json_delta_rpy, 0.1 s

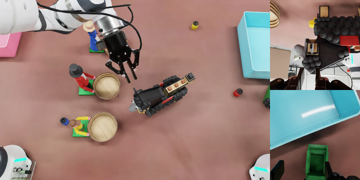R 355 -588 111, 11 -3 -99, -42 -91 -2, 70. L 308 38 216, -75 -42 -51, 49 -87 0, 20. Camera -4 -1 896, 36 3 -93, 3 -100 -2

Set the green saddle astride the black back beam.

{"right": {"position": {"x": -0.7, "y": -1.8, "z": -0.9}, "rotation": {"roll": -0.1, "pitch": 0.1, "yaw": -0.1}}, "left": {"grip": 0.22}}
